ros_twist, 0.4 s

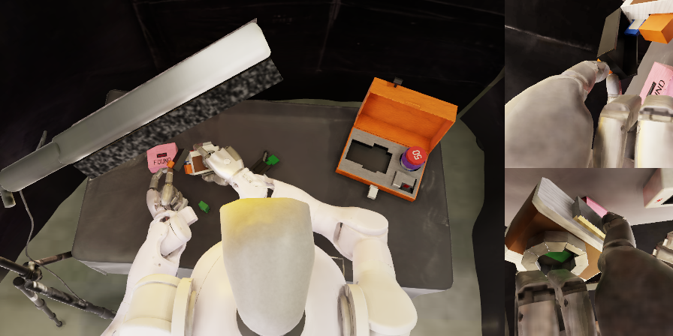R 450 199 100, 29 54 -79, -83 -27 -49, 79, tips -49 -59 200, -48 -154 197, -18 -80 97, 2 -80 89, 20 -86 80. L 411 300 147, 95 -30 9, 25 58 -78, 5, tips -34 94 191, -33 107 191, -16 78 99, 5 79 94, 23 83 83. Camera 9 25 1272, 34 2 -94, 3 -100 -1

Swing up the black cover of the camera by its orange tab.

right_twist: {linear: {x: 0.001, y: -0.002, z: -0.003}, angular: {x: 0.00, y: 0.00, z: 0.00}}
right_gripper: {position: 0.066}
right_thumb: {thumb_x: 0.000, thumb_y: 0.000, thumb_z: 0.000}
right_index: {index_x: 0.000, index_y: 0.000, index_z: 0.000}
right_middle: {middle_x: 0.000, middle_y: 0.000, middle_z: 0.000}
right_ring: {ring_x: 0.000, ring_y: 0.000, ring_z: 0.000}
right_little: {little_x: 0.000, little_y: 0.000, little_z: 0.000}
left_twist: {linear: {x: 0.118, y: 0.042, z: 0.073}, angular: {x: 0.00, y: 0.00, z: 0.00}}
left_gripper: {position: 0.004}
left_thumb: {thumb_x: 0.000, thumb_y: 0.000, thumb_z: 0.000}
left_index: {index_x: 0.000, index_y: 0.000, index_z: 0.000}
left_middle: {middle_x: 0.000, middle_y: 0.000, middle_z: 0.000}
left_ring: {ring_x: 0.000, ring_y: 0.000, ring_z: 0.000}
left_little: {little_x: 0.000, little_y: 0.000, little_z: 0.000}
